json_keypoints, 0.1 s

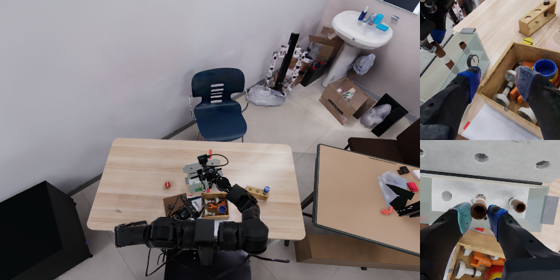R 374 40 158, 41 17 -90, 38 -93 0, 17. L 214 41 175, 67 -69 -26, -74 -61 -29, 36. Camera -161 -4 1321, 54 1 -84, 4 -100 1
{"right": {"points": [325.0, 19.8, 265.6, 366.8, 57.1, 157.9, 380.6, 23.3, 157.7]}, "left": {"points": [133.8, 124.3, 207.0, 193.5, 24.1, 167.4, 235.0, 58.1, 183.3]}}

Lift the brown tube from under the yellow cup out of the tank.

{"right": {"points": [326.6, 16.8, 288.9, 369.8, 48.3, 181.0, 378.5, 30.3, 181.1]}, "left": {"points": [133.4, 121.7, 207.2, 193.5, 21.7, 167.6, 234.6, 55.6, 183.3]}}
